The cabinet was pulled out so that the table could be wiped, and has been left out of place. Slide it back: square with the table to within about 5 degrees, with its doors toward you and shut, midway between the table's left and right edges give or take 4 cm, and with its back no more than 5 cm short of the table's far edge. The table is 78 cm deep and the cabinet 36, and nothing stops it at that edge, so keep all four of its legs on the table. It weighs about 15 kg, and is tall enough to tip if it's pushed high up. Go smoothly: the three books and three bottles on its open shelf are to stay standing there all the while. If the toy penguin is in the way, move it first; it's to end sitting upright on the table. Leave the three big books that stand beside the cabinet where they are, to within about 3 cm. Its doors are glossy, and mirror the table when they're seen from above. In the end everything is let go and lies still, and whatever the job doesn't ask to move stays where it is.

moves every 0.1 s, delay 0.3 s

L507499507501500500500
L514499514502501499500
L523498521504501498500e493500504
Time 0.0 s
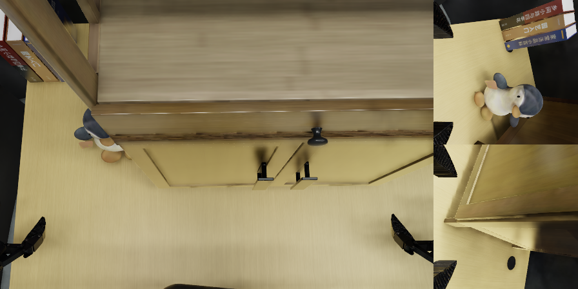C576 R610752279468558575593503538106e597681159 L396752277531557576593498463105e423692161

L526498524504501499500e491499504
L526498519503502499500
L526498520503502499500
L526498524504502499500e494505510
L527497524504502498500e492504510
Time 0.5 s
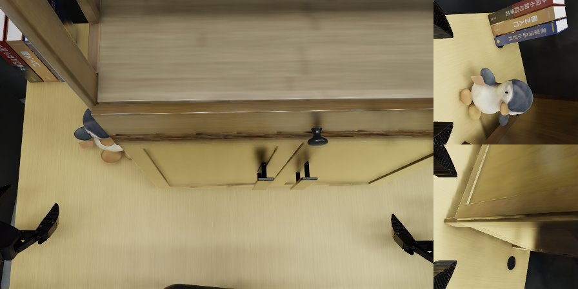C576 R610752279468558575593503538106e597681159 L405751286533552579593499462105e421693163

L527498523504502498500
L527498524504501498500
L525498522504501499500
L516498514e492501507
L512499511e489498506
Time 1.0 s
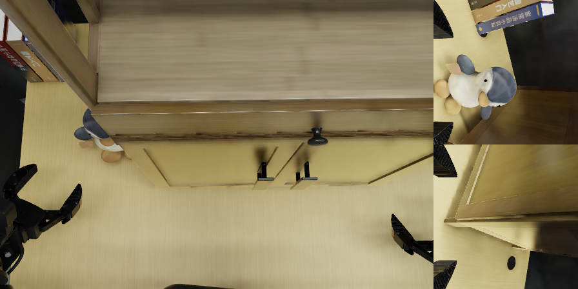C576 R610752279468558575593503538106e597681159 L418750300536545582592500460105e420696168

L512500510501501500500
L514499510
L510499509501501499500
L508499508
L506500505e494499503
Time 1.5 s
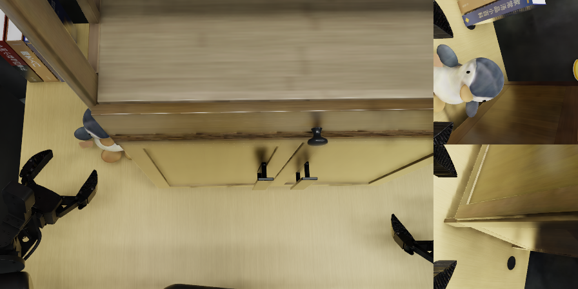C576 R610752279468558575593503538106e597681159 L424750305536543582591500459105e418698172

L505500504e493498502
L505500503
L505500504
L505499505
L505499505
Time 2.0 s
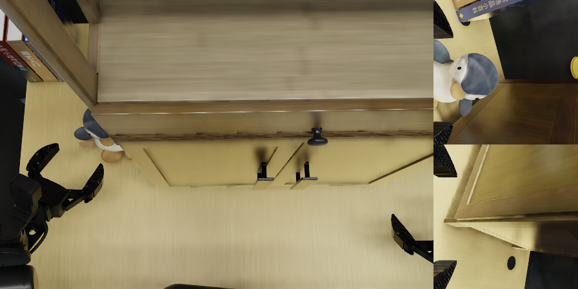C576 R610752279468558575593503538106e597681159 L427750308537543582591500459105e417699174

L503499503
L501499501
hold
hold
L501506510
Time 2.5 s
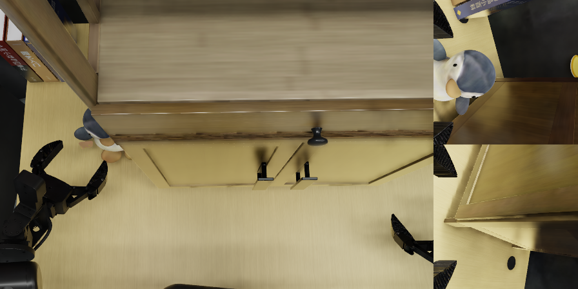C576 R610752279468558575593503538106e597681159 L429750309537543582591500459105e417700176

L501512520
L506515528
L511515531
L511511525
L511510523
L512512524
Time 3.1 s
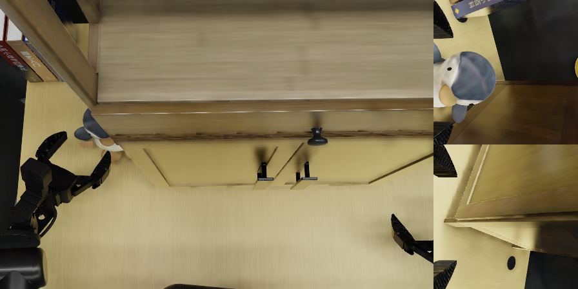C576 R610752279468558575593503538106e597681159 L430756319537543582591500459105e418704184

L512510523
L510508520
L508506515
L507505512
L504503507501500500460e497500507
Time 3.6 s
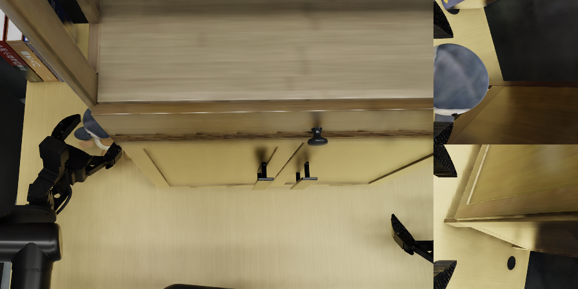C576 R610752279468558575593503538106e597681159 L435761330537543582591500459105e419708195

L502501503501500500460e495499503
L500501500500500500460
L500502499500500500460
L500502499500500500460
L500502499499500500460
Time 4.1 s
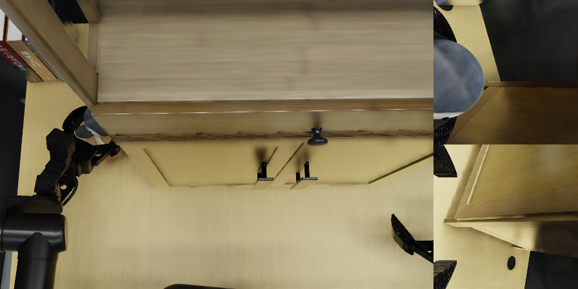C576 R610752279468558575593503538106e597681159 L437762333537542583591500459090e419709199

L500502499
hold
L500499499
L500497500
L500492500
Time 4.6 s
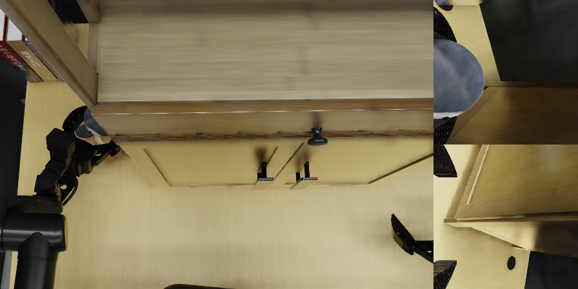C576 R610752279468558575593503538106e597681159 L437762333537542583591500459090e419708199

L499487500
L498483501
L497481503
L497484503
L497487503
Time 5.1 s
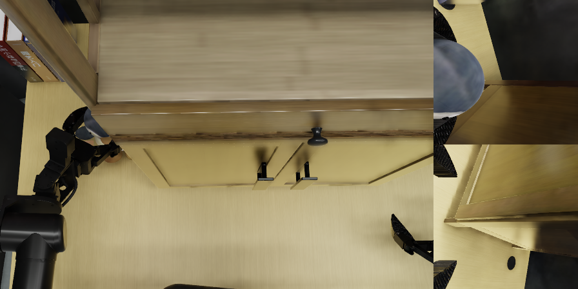C576 R610752279468558575593503538106e597681159 L437759332537544582591499459090e418708198

L498492502
L499494502
L500495502
L500494503
L500494503
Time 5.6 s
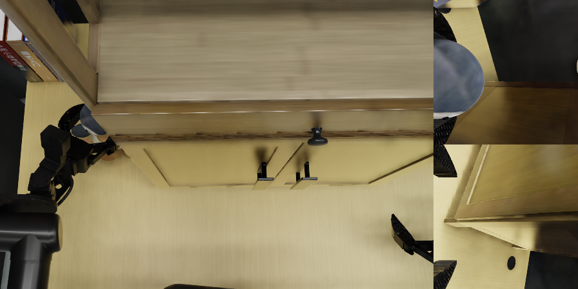C576 R610752279468558575593503538106e597681159 L436756332537543582591500459090e417707197

L500494502
L499496502
L499497501
hold
hold
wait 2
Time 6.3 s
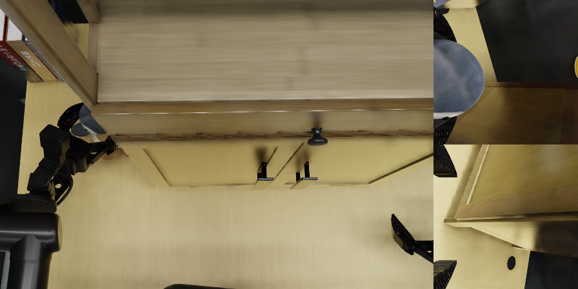C576 R610752279468558575593503538106e597681159 L436755333537543582591500459090e417707197

L491499502
L482499503
L470498506
L465498507
L470498507
L470500506
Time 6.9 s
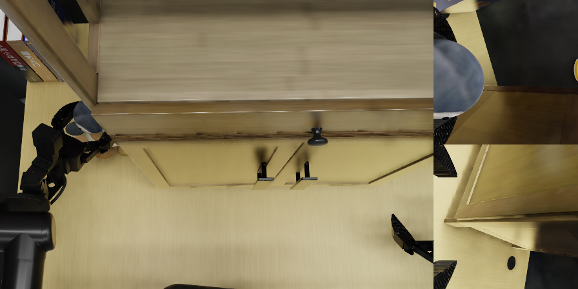C576 R610752279468558575593503538106e597681159 L430755333538543582591500458090e415707198

L467501507
L465502507
L471504507
L475506506
L478506505
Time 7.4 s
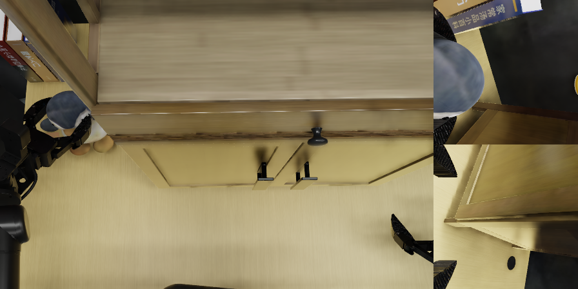C576 R610752279468558575593503538106e597681159 L413754336537543582591500459090e410704203

L483504503
L490507502
L494509501
L497509501
L499508501
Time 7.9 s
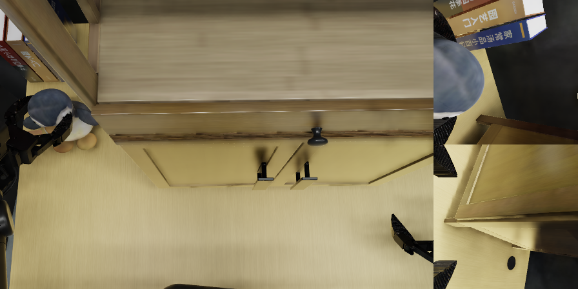C576 R610752279468558575593503538106e597681159 L404757338537542583591500459090e407703208

L500507500
L500505500
L501505500
L501506500
L501508500
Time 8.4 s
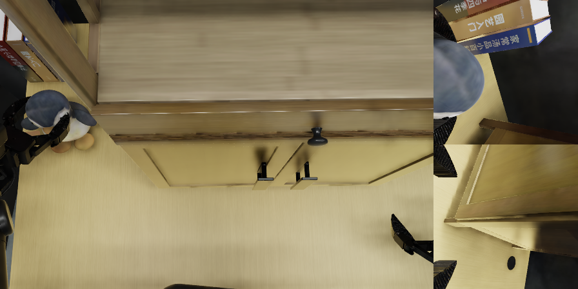C576 R610752279468558575593503538106e597681159 L402760338537543583591500459090e408703210

L501506500500500500517
L501503500500500500517
L502503499499500500514
L501503499499500500507
L501503499
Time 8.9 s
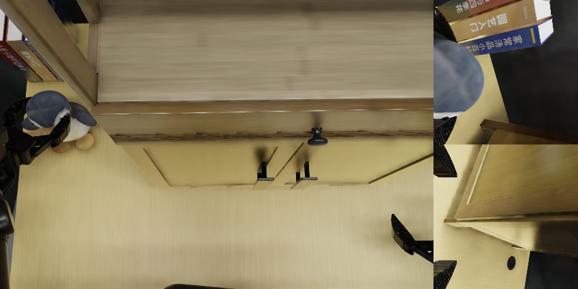C576 R610752279468558575593503538106e597681159 L402762338537542583591501459098e408704211

L501503498
L501502499
hold
hold
hold
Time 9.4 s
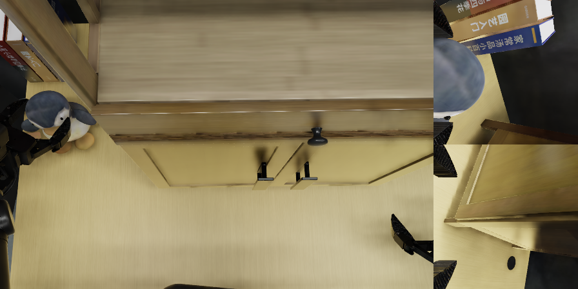C576 R610752279468558575593503538106e597681159 L402762338537542583591500459106e408704210

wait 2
L496496491
L492491483
L486487475
L484485471
L487488475
L488490474
L488489470
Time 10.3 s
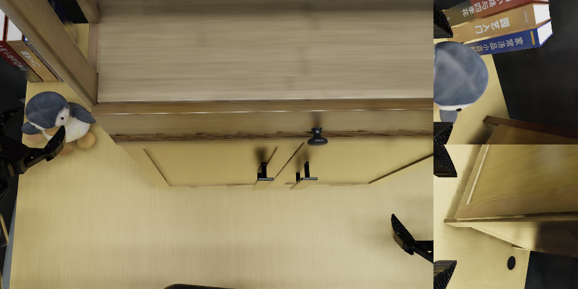C576 R610752279468558575593503538106e597681159 L399758329537542583591500459106e406702202

L486489466
L491492479
R499504500 L504501481501497500500
R498508500502501500500 L516506477502495500500
R497511501 L522511470501494499500
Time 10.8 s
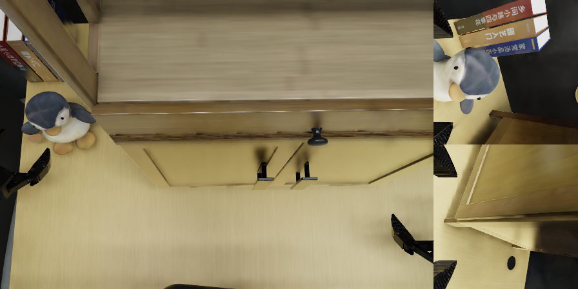C576 R610752279468558575593503538106e596681159 L394754315537543582591500459106e406699188

R496516500502502501500 L524511475501494500500
R495518501504503501500 L526513479501494500500
R494521500503503501500 L529513481501494499500
R495513500 L519509488500496499500
R495514501503502501500 L520509489501497499500
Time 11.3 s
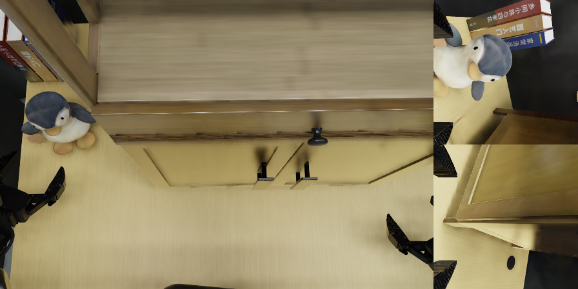C576 R608759279470554579594502535106e593685161 L406759304526540588596501471106e416699175

R495521502505503501500e496510507 L523511487502495500500
R492528500504503502500e497511510 L531516482501494499500e512495484
R494518500 L520509489500496499500e496492490
R495517501502502501500 L522510489500498499500
R494520503504503500500 L525512488501495500500
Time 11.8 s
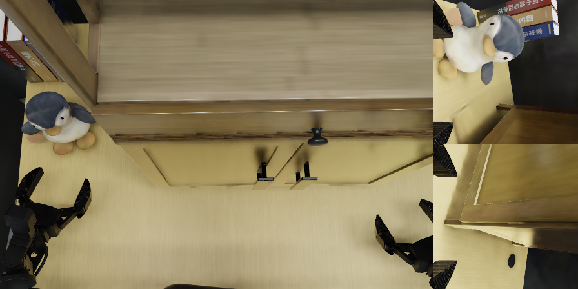C576 R606767279472549583595501532106e589690163 L416765298518538591598501480106e426700169

R492526502504503501500 L532518484500494499500
R495516502503502501500e502507510 L521511489500497499500e495496496
R494516503503502501500e504507512 L520510490501496499500e489496499
R492521504503502501500 L525514487501496500500
R491526506503503502500 L535520483500495499500
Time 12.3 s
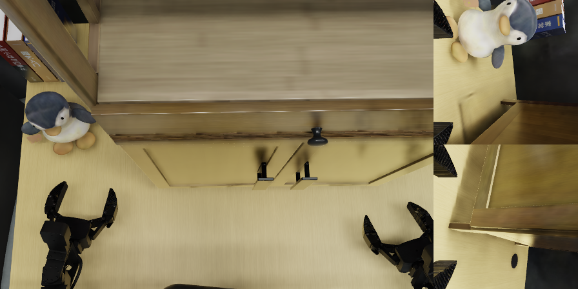C576 R603776280475543587596500528106e586696169 L427771293512538592599500487106e431699165

R494516505503502501500 L520511490500496499500
R494513509503502501500 L520510493500496499500e496502504
R493514513504502501500e501511523 L523513492502495500500e496504507
R490516517504502501500e501513529 L535518487501496499500
R493512511 L523512492500497499500
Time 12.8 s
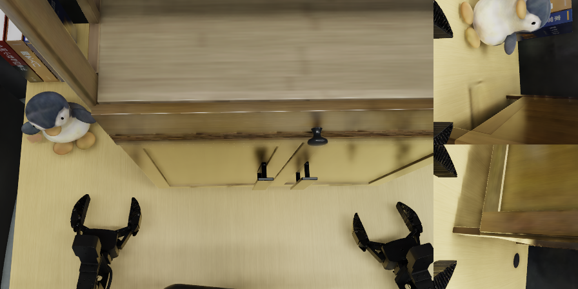C576 R601784282478538590597500524106e584701177 L437776288502536593600501497106e434699165

R496507512 L521511495500497499500e503507510
R496506515 L523514496501495500500e504511515
R494506518 L534519494501496500500
R495504512 L523512497
R496504511e506501510 L514511512e498511521
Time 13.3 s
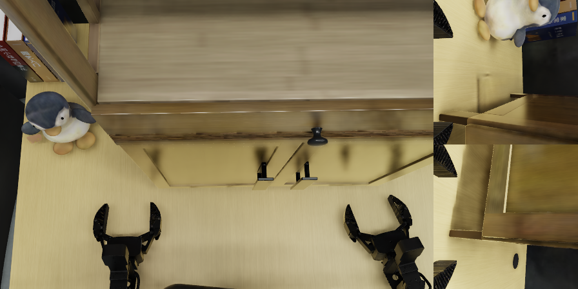C576 R598790290479535591597500522106e584706186 L452785283494535594600501506106e437703170

R496506514e507502514 L509513526e494515532
R495504513 L512509526
R496503512 L505506524
R498504511 L499507521
R498503511 L497505521e490507524
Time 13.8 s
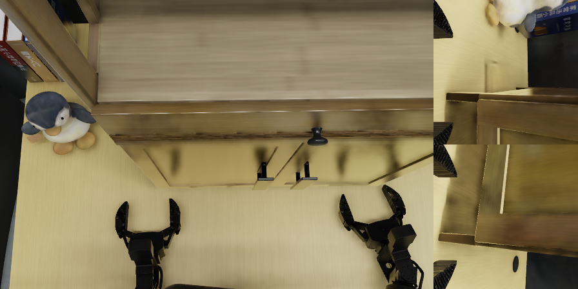C576 R595792295479535591597500522106e585707192 L459791290494534594600501507106e439708180

R497502509 L496504517e486505522
R497502507 L499502515
R497502506 L500502511
R498502505 L498502509
R498502503e505499505 L498501506e491501511
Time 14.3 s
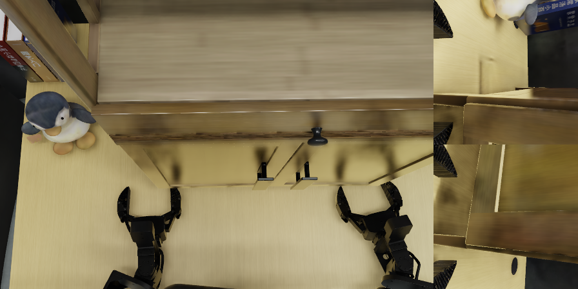C576 R595793300479535591597500522106e585708196 L458794298493534594600501507106e437711189

R498502503e506499505 L498500506e489501511
R498502503 L500500507
R499501504 L500500507
R500500504 L498501507
R500500503 L498501505
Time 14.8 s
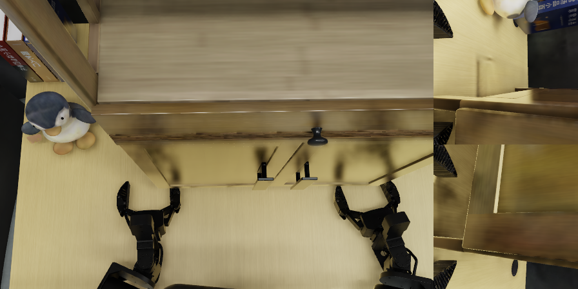C576 R594794302479535591597500523106e585709199 L457794301493534594600501507106e435712194

L498500503e494500506
Le493500505
hold
hold
hold
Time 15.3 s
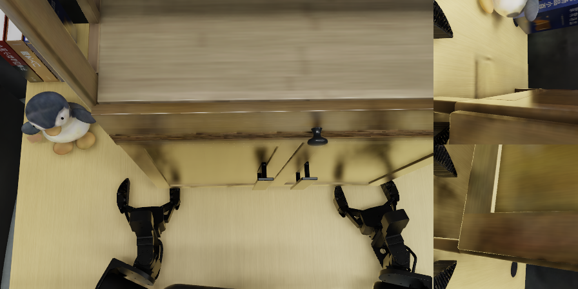C576 R594794303479534591597500522106e585709200 L457795303493534594600501507106e434712196

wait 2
R498500500 L497500501
R496500501 L495500502
R494500501 L494500502
R493501500 L492499503
R493501499 L492499503
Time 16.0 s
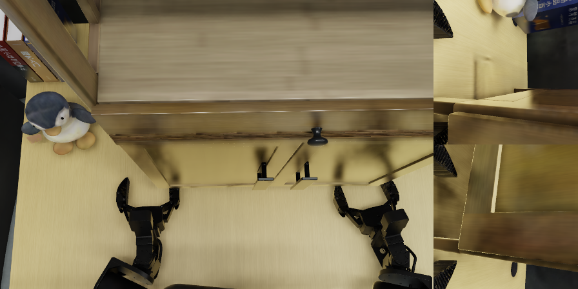C576 R594794303479535592598500522106e585709200 L456795303494534594600501507106e433712197

R493501499 L493500503e491499506
R493499500 L494500502e491499506
R492498501 L496499502
R493497501 L495500501
R492497501 L493500501
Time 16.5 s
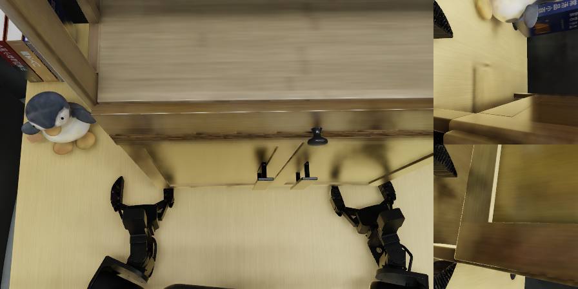C576 R591794303479535592598500522106e585709199 L453795304494534594600500506106e431712198

R491497502e505498498 L492500501
R490497502e506498499 L491499501
R488497502 L490499501
R488496502 L489499502
R488496501 L488499502
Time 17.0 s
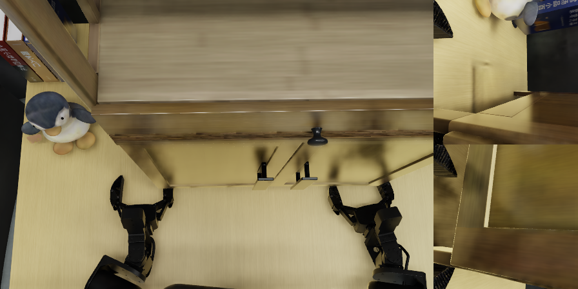C576 R591794304481536592598500520106e586708197 L453795304496534594600500505106e429712198

R487496501502497501500 L488499502
R485496500502497501500 L486499502e492499505
R484496500501497501500 L485499503e491498505
R483496499501496501500 L484499503
R481497499501495501500 L482499503
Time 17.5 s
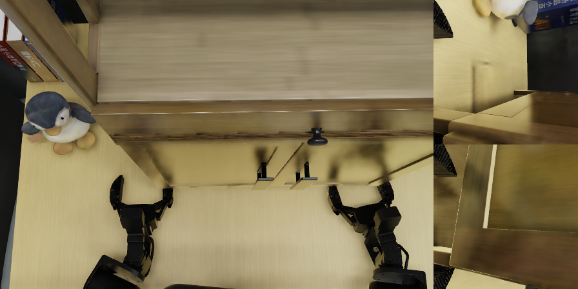C576 R591794304482535592598499520107e586708196 L453795305496535594600499504106e429711198

R481497499501495501500 L481499504
R480497499501495501500 L480499504500497501500
R479497498501495500500 L479499505500497501500
R478497498501495500500e503498499 L478499505501497501500
R478497498501494501500e504499500 L478499505501496501500
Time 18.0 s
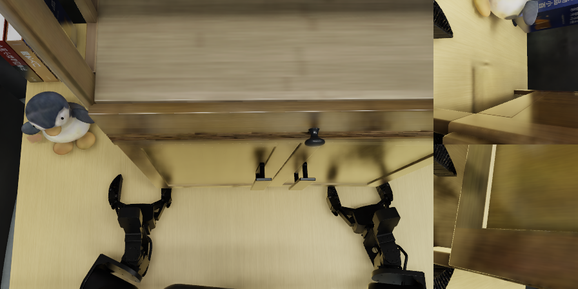C576 R590793303481536592598500520107e587708196 L452795305497535594600499503106e427711199

R477497498501494501500 L477499505500496501500
R477497499501494501500 L477499505500496501500
R477497499501494501500 L476499505500496501500
R477497499501494501500 L476499505501496502500
R476497498501494501500 L475499506501496502500
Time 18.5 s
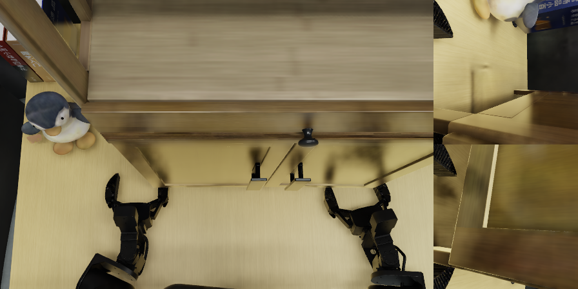C576 R588793302480536591598499522107e588707195 L450795306498535594600499502106e426711200

R475497498501494501500 L475499506500495502500
R476497499501494501500 L475499506500495501500
R476497499501494501500 L475499506500496501500
R476497498501494501500 L475499506500496502500
R475497498501494501500 L474498506501496502500
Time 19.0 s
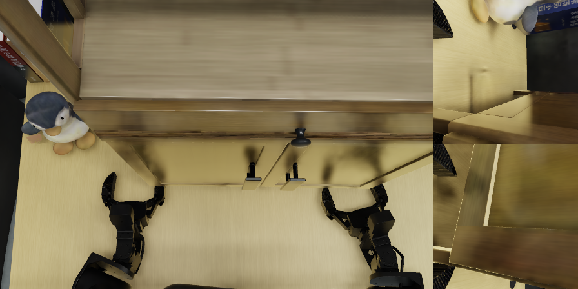C576 R585793301478536591597499524107e588707194 L448795306498535594600499502106e425711200

R475497498501494501500 L474499506501495502500
R476497499501494501500 L475499505500495501500
R477497499501494501500 L476499505500496501500
R479497499501495501500 L478499504500496502500
R480497500501495501500 L478498504500496502500
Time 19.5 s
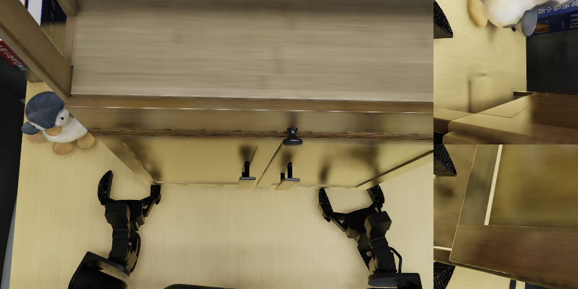C576 R583793300476536590596499526107e588707194 L445795307498535594600498502106e424710201

R481497500501495501500 L479499504500496502500
R481497500501496501500 L480499503501495501500
R482498500501496501500 L480499503501495501500
R482497500501496502500 L480499503500496502500
R482497500501496502500 L481499503500496502500
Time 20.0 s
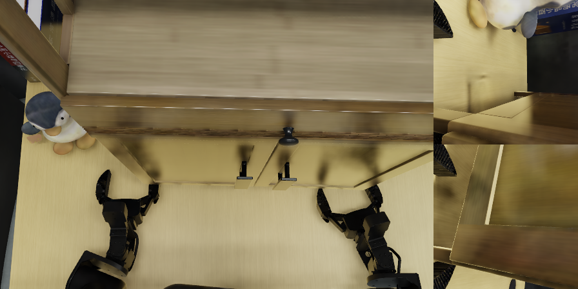C576 R582793300475536590596499527107e588707193 L444795308499535594600499502106e423710201

R482498500501496501500 L481499503500496501500
R483498501501496501500 L481499503501496501500
R483497501501496501500 L481499503501496502500
R483497500501496501500 L481499503500495502500
R482498500501496501500 L481499503500495501500
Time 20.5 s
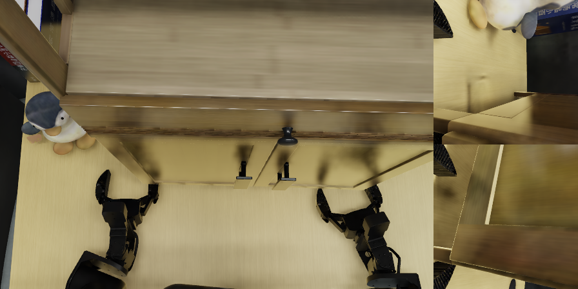C576 R582793300475536590596499527107e588707193 L444795308499535594600498502106e423710201

R482498501501496501500 L481499503500496501500
R483497501501496501500 L481499503500496501500
R483497500501496502500 L481499503500496502500
R482498500501496502500 L481499503501496502500
R483498501501496501500 L481499503501496502500
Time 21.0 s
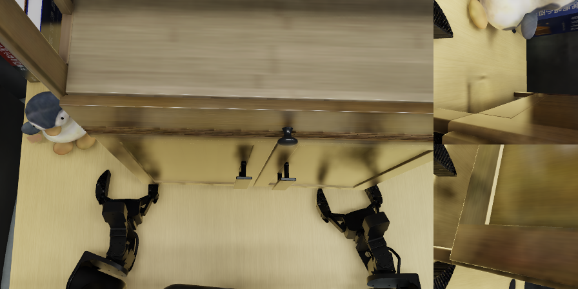C576 R582793300475536590596499527107e588707193 L444795308498535594600498502106e424710201

R483498501501496501500 L482499503500496501500
R483498501501496501500 L482499503500496501500
R483498501501496501500 L482499503500496501500
R483498501501496501500 L482499503500496502500
R483498501501496501500 L482499503500496502500
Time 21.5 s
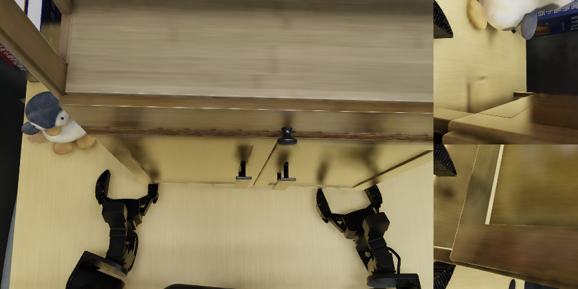C576 R581793300475535590596499528107e588707194 L444795308498535594600499502106e424710201

R483498501501496501500 L482499503500496501500
R483498501500496501500 L482499503500496501500
R483497500500496501500 L481498503501496501500
R482496500501496501500 L480498504501496502500
R480496500501496502500 L479497504500496502500
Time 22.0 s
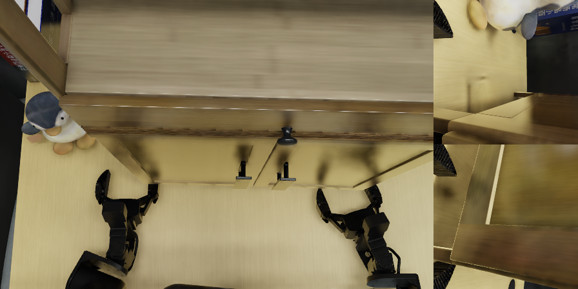C576 R581793300475535590596499527107e588707194 L444795308498535594600499502106e423710201

R479496499501496502500 L478497505500496501500
R478496499501495501500 L477497506501496501500
R478495499501495501500 L476496507501496501500
R477495499501495501500 L476496507501496502500
R477495499502495501500 L475495507501496502500
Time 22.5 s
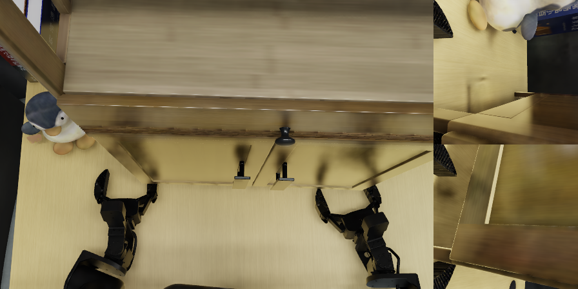C576 R580793299474536590596499528107e588706193 L443795308499535594600499502106e422710201

R478494499502495501500 L476495508501496501500
R478494499501495501500 L476495508501496501500
R478494499501495501500 L476495508501496501500
R478495499502495501500 L476495508501496501500
R478495500502495501500 L476495508502496501500
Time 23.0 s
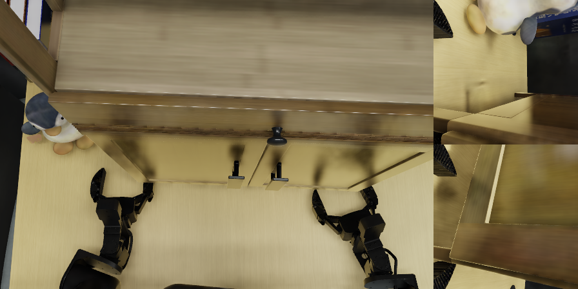C576 R578793298473536589596499529107e588706191 L440795309499536593600499501106e421710201

R478495500502496502500 L476495508502496502500
R477495500501496502500 L475495508501496502500
R477495500501495501500 L475495509501496501500
R476495499502495501500 L474495509501496501500
R477495499502495501500 L475495508501495501500
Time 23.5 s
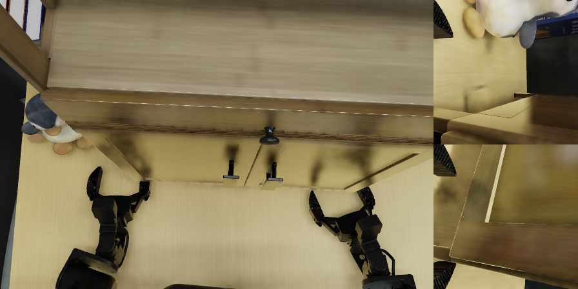C576 R576792298472536589595499530107e588706191 L438795310500535593600499501106e420709202

R477495499501495501500 L475495508502495502500
R478495499501495501500 L475495508502496502500
R477495499502495502500 L475495508501496501500
R477495499502495502500 L475495508501496501500
R477495499501495501500 L475495508501496501500
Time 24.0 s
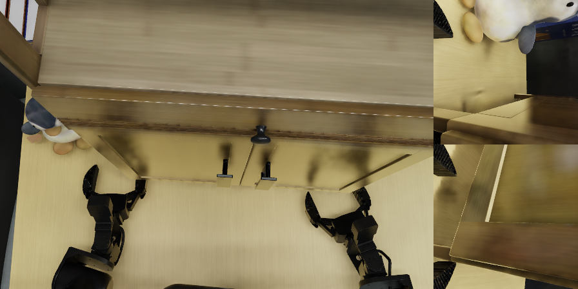C576 R573792297470536588595499532107e587706190 L435795311500535594600499501106e419709202

R477496499501495501500 L475495508501496501500
R477495499501495501500 L475494509502496502500
R477495499502495501500 L474494509502496502500
R477495499502495501500 L474495508501496501500
R477495499501496502500 L475495508501496501500
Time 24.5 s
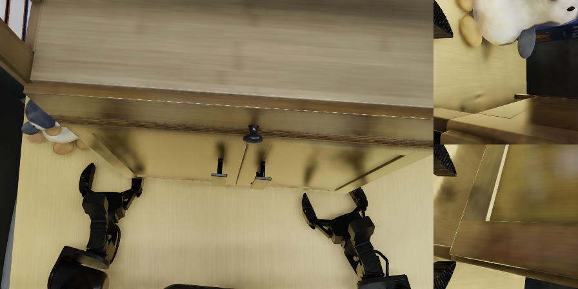C576 R570792296469536588594499533107e587706189 L433795312501536593600499500106e419709203

R477495499501496502500 L475495508501495502500
R477495499501495502500e501500501 L474494508501495502500
R476496498501495501500e501500501 L474494509501496501500
R476496498501495501500 L474495509502496501500
R477496499502495502500 L474494509502496502500
